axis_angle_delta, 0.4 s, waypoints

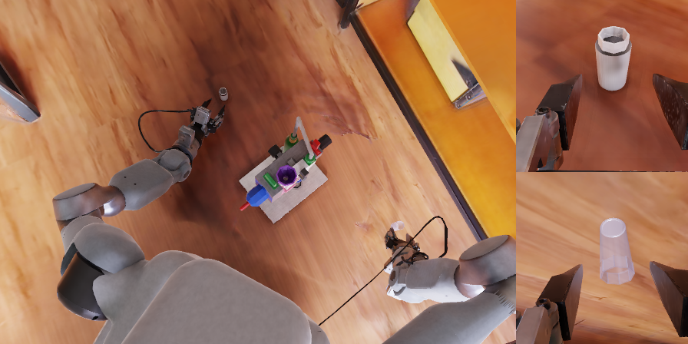R 416 -334 71, 53 5 -85, -8 100 1, 50. L 530 369 50, 90 4 -43, 5 -100 0, 50. Camera 122 3 1427, 19 10 -98, 46 -89 0

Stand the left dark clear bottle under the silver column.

right position: 0.5 0.1 -0.8; rotation: -0.07 -0.99 -0.14 0.2; gripper: 5.0
left rotation: -0.17 0.70 -0.69 0.1; gripper: 5.0
